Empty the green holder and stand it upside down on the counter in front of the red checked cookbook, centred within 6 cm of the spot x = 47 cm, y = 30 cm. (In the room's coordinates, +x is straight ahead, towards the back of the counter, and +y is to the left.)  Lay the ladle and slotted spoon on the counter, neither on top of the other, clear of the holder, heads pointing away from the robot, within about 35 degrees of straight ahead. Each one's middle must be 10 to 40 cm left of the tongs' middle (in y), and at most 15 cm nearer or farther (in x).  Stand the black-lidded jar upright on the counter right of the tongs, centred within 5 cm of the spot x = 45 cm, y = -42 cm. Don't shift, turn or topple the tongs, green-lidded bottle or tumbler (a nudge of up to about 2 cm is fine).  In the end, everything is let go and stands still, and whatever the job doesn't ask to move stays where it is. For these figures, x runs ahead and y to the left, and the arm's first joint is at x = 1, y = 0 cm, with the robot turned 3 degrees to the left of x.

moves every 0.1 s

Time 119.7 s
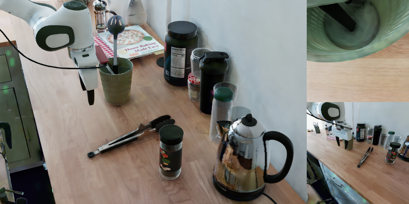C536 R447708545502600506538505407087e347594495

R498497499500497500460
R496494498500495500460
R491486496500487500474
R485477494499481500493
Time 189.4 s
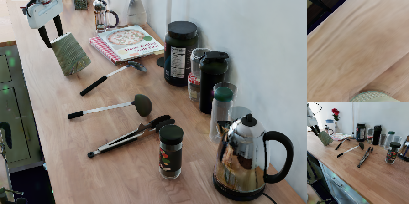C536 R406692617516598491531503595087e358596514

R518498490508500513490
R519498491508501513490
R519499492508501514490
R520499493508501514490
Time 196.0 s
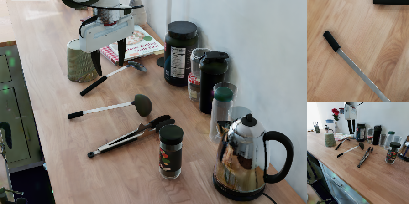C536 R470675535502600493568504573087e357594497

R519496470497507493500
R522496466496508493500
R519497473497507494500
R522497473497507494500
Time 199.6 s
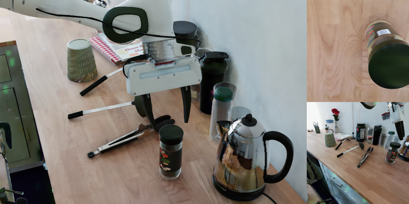C536 R516672460514589457593503537087e387602496

R511495501500501496500
R510495503500501496500
R509495504500501496500
R509495504500501496500
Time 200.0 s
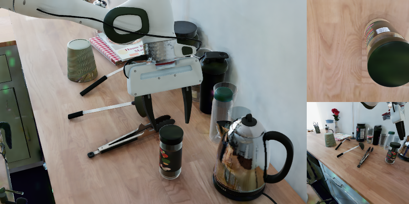C536 R516672460515589456593503537087e387603496

R509495504500501496500
R507496503
R505498503
R503499503
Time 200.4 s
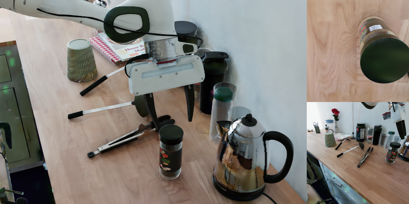C536 R518671460517588456593500536087e388603496

R501500503
R500500503
R499500502
hold
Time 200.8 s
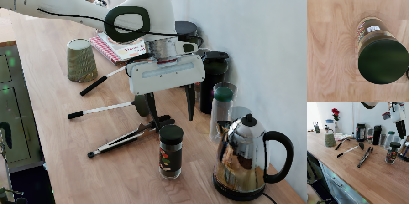C536 R519671461517588456593500536087e388603496

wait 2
R497506508
R495512516
R492524523
R490535527
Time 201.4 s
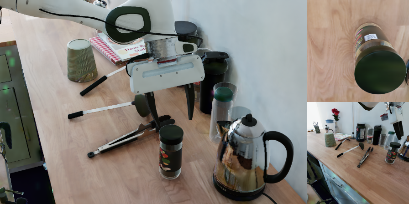C536 R518674465517588456593500536087e388603497

R489535523
R491541513
R493542504
R494540498
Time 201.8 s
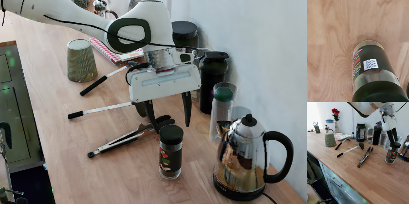C536 R517685470517588456593500536087e389604498

R495537495
R496531493
R496526492
R496521492
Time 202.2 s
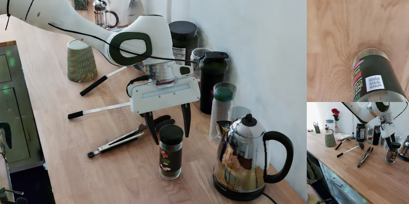C536 R518694470517588456593500536087e391605498

R496517493
R496515494
R495513494
R495513494
